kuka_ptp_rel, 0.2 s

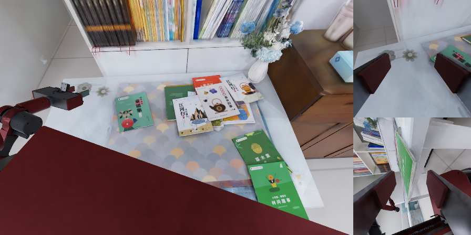R joints 61 -69 -60 -79 111 81 -23, 233 -436 13, 60 75 -28, -17 -22 -96, 49. L joints -59 -70 71 -139 -22 54 -7, 430 607 143, 84 3 -53, 4 -100 0, 69. Torso joints 564. Base. Head 19 57. Camera 91 18 725, 51 18 -84, 33 -94 0

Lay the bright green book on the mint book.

R: PTP_REL {A1 -0.36, A2 -2.04, A3 -0.49, A4 -1.83, A5 -0.99, A6 -2.25, A7 0.60}
R: GRIP(39.5)
L: GRIP(69.7)
